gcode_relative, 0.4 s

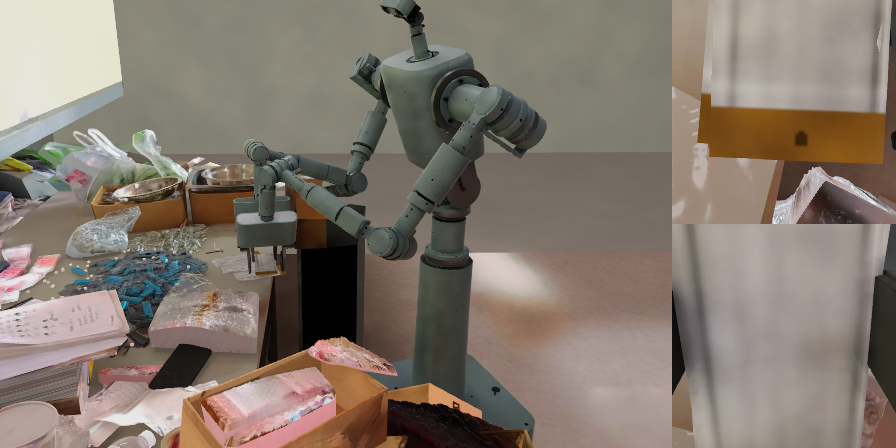R 513 -101 92, 0 1 -100, -99 15 0, 57. L 530 -2 103, -3 -34 -94, -99 12 -1, 83. Base. Head -6 55. Camera 873 1602 821, -30 -89 -34, -95 32 0

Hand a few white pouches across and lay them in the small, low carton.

T1 G91 G1 X0.1 Y-0.2 Z0.0 A0.0 B0.0 C-0.1 S45.2
T2 G91 G1 X-1.1 Y-0.8 Z-18.8 A0.5 B0.4 C0.6 S44.9
